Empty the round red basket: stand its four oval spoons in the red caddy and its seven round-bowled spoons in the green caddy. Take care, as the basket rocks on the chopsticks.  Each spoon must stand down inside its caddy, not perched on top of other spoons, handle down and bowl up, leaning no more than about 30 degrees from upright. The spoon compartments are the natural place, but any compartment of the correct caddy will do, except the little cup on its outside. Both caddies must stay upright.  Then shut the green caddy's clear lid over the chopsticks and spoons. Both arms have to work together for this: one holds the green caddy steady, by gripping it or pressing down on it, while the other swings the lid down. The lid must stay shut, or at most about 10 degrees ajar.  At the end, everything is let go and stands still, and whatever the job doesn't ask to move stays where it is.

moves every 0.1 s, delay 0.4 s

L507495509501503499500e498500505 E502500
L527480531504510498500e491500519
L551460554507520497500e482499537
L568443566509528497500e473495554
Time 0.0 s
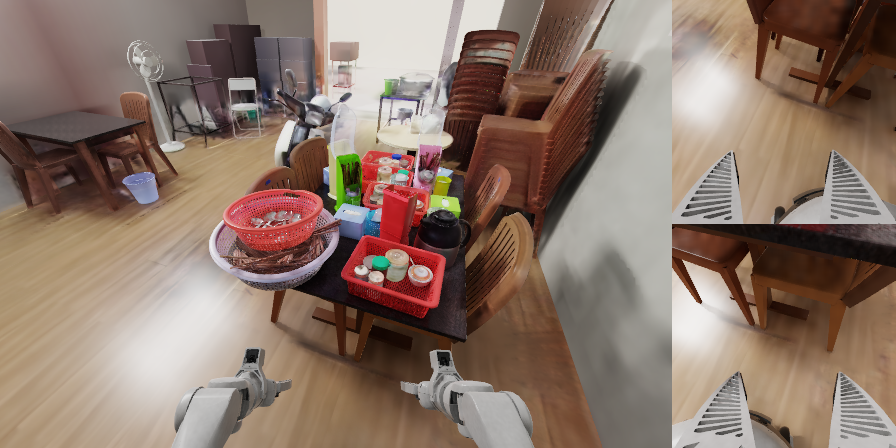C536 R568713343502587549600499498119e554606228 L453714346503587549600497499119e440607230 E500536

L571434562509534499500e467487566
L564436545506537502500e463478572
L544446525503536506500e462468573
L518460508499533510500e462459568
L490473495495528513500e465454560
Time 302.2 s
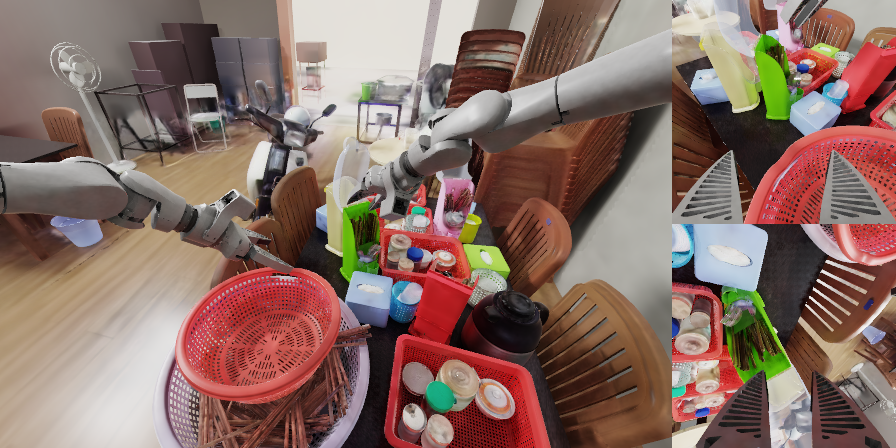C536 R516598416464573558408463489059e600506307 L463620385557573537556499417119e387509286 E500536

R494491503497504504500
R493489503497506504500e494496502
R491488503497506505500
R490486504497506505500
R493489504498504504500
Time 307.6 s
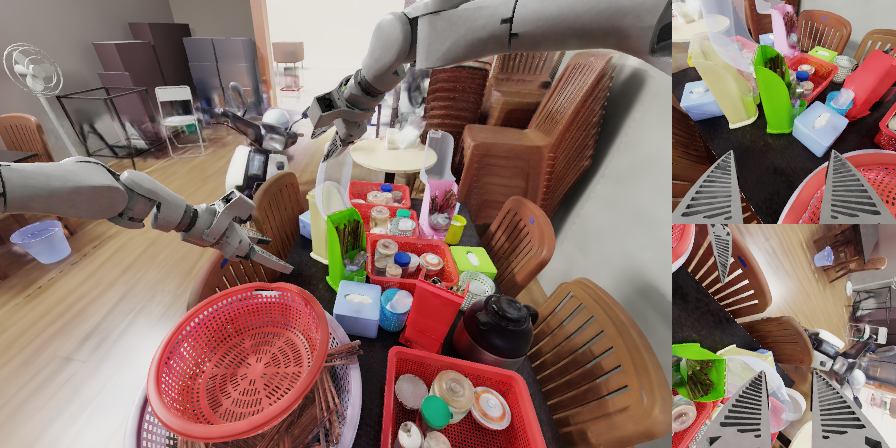C536 R492564424459571558459429557059e586506313 L466622386557573537555499416119e389511287 E500536

B516499489
B512499494
B507499497
hold
hold
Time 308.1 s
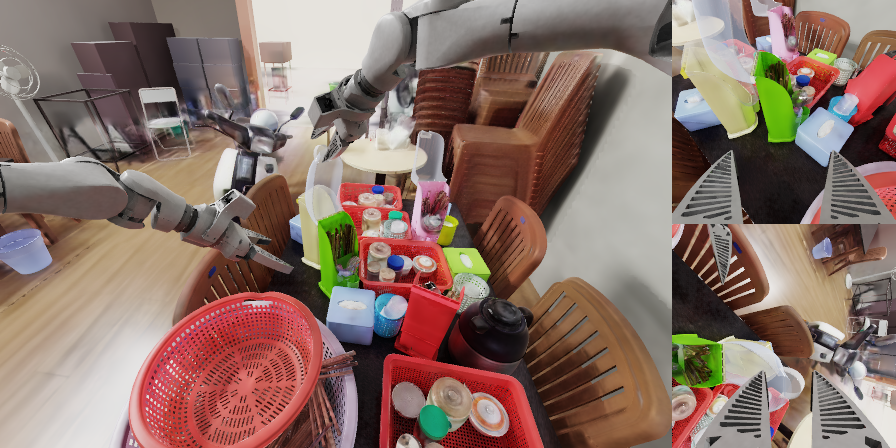C536 R488564423458571557459429557059e582506312 L462622384557573537555499417119e386511285 E500536

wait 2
L503504502
L507509505
L509511506
L510511506
L510511506
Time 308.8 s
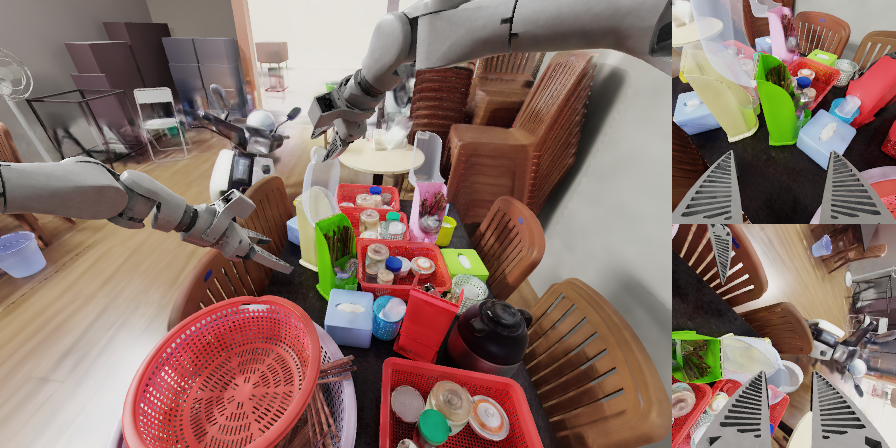C536 R491563424458571557458429557059e586505314 L465621385557573537556499417119e390510287 E500536

L510511507
L507509505
L507509505
L509510506
L510511507500499500500
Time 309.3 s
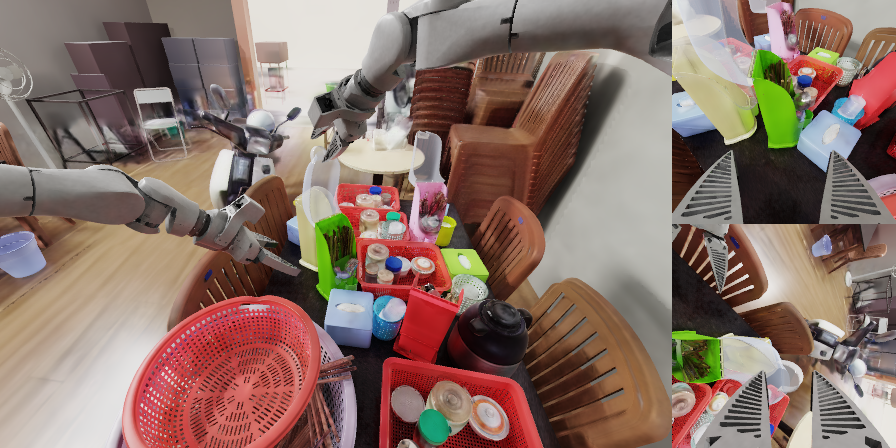C536 R491563424458571557458429557059e586505314 L469626388557573537556499417119e393511292 E500536

L510511506
L510511506
L510511506
L508509505
L508509505
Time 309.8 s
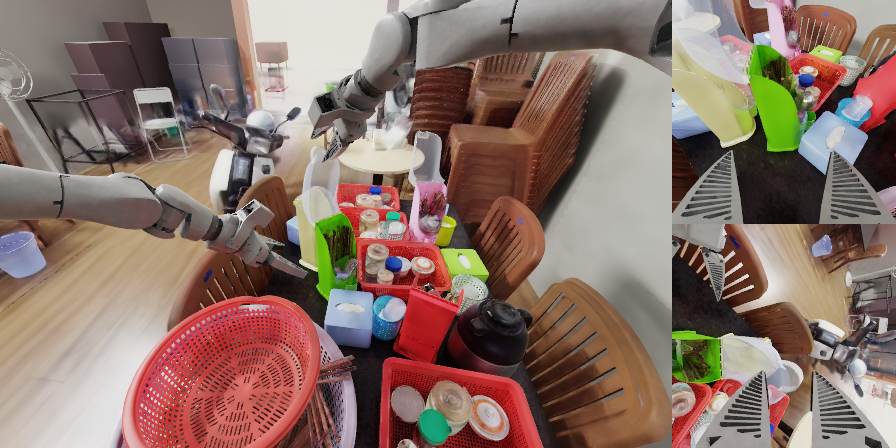C536 R491563424458571557458429557059e586505314 L474631391557573538556499417119e397514297 E500536

L508510507
L509511507
L509511506
L510511506
L509510506
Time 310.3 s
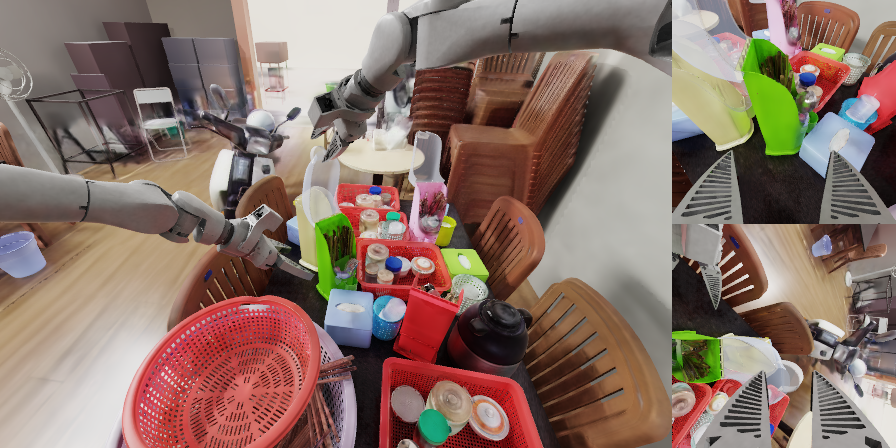C536 R491563424458571557458429557059e586505314 L477635393557573538556499417119e400516301 E500536

L508509505
L505505503
L505505503
L505505505
L505506505
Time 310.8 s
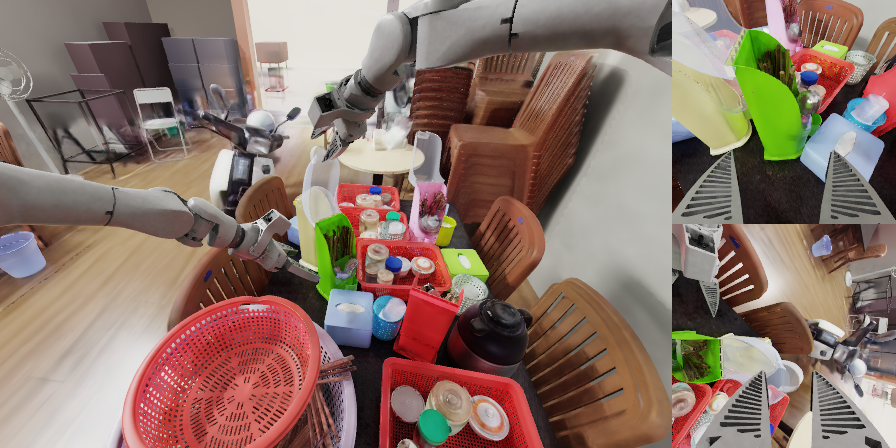C536 R491563424458571557458429557059e586505314 L481640396557573538556499417119e405519306 E500536

L505506504
L505505503
L505504503501499500500
L504503504
L505503502
